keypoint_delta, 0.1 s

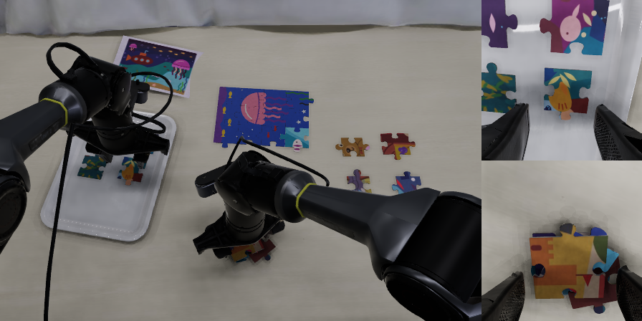R 6 724 235, 0 100 -1, 90 0 43, 66. L -204 697 376, -8 100 3, 98 9 -17, 52. Camera 754, 0 88 47, 100 0 0

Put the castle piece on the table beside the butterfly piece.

R498498500494501503502500507 L500500500496500501504500499
